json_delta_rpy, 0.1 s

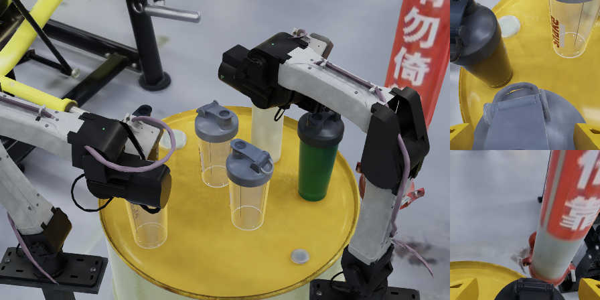R 279 -187 306, 75 -53 -40, -55 -83 7, 60. L 109 129 206, 79 -11 -60, -24 -96 -14, 59. Camera -702 -127 1043, 72 9 -69, 12 -99 0

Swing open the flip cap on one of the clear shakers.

{"right": {"grip": 0.64}, "left": {"position": {"x": 0.1, "y": 0.1, "z": -0.6}, "rotation": {"roll": -0.2, "pitch": -4.0, "yaw": -0.4}, "grip": 0.64}}
